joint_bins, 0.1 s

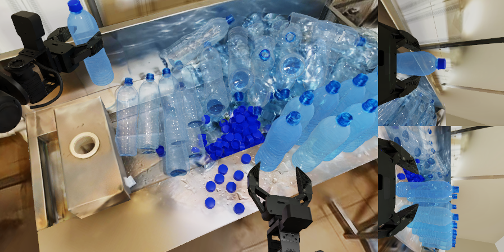R joints -27 -49 70 -107 -43 -16 -44, 526 -114 139, 97 23 -10, 23 -97 -1, 95. L joints -7 54 11 -103 58 30 11, 629 494 300, 98 9 -20, 9 -100 0, 72. Camera 172 2 797, 47 19 -86, 38 -93 0

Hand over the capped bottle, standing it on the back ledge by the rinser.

128 128 128 128 128 128 128 254 128 127 126 130 126 126 127 86
